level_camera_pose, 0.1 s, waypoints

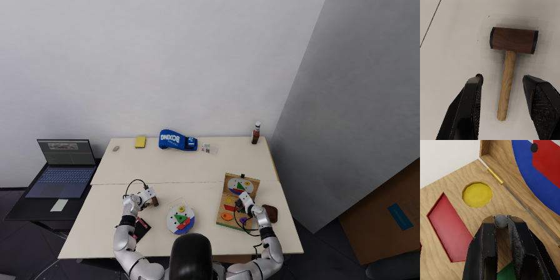R 153 967 436, -53 59 61, 76 1 65, 11. L -351 954 435, 10 90 43, 58 30 -76, 35. Camera 1023, 0 73 69, 100 0 0
R538742359447559561576501565011 L412738359510590543558530424035

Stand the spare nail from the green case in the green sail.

R538738359447559561576502565000 L412738359510590543558530424036
